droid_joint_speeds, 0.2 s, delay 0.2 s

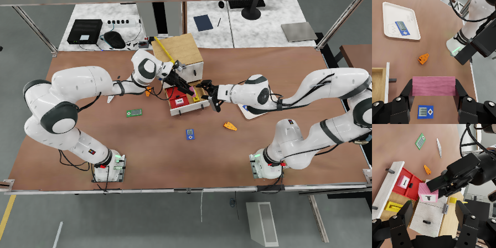R joints 94 -40 -41 -151 -87 163 -18, 282 -75 390, 47 69 -55, 38 41 83, 71. L joints -31 -3 -18 -125 -70 132 70, 313 -28 349, -22 -78 -58, -89 -8 45, 57. Camera -274 -8 1192, 41 1 -91, -1 -100 -2

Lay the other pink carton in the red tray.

[0.00, 0.00, 0.00, 0.00, 0.00, 0.00, 0.00, 0.19, -0.08, 0.00, 0.06, 0.00, 0.01, 0.03, 0.01, 0.81]
